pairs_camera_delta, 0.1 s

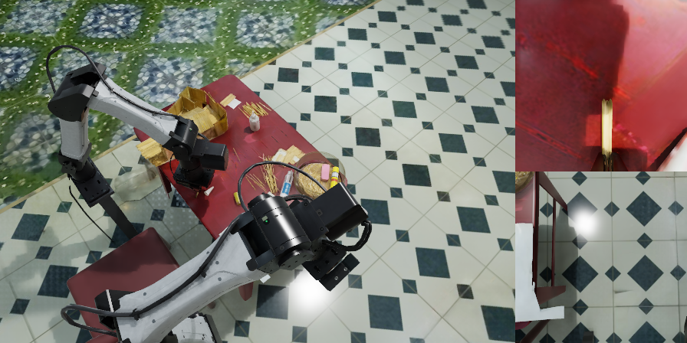R 113 133 629, 36 23 90, 63 65 -42, 98. L -176 49 1028, 0 54 84, 96 23 -15, 3. Camera 909, 0 -54 -84

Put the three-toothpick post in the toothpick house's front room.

L: position x=-11 y=-42 z=-36 rotation rx=+0.1 ry=+6.6 rz=+10.6 grip=-3
